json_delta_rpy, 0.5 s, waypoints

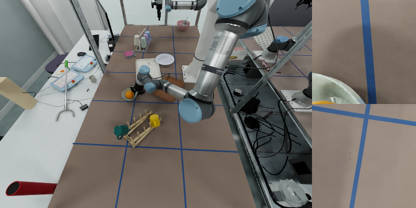R 409 -823 228, 3 -3 -100, 16 -99 4, 87. L 585 345 57, 33 -4 -94, -94 11 -33, 23. Camera 377 1048 914, 2 -57 -82, -100 -3 -1

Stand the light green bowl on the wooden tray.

{"left": {"position": {"x": 0.8, "y": 0.0, "z": -0.3}, "rotation": {"roll": 0.0, "pitch": 0.0, "yaw": 0.3}, "grip": 0.00}}
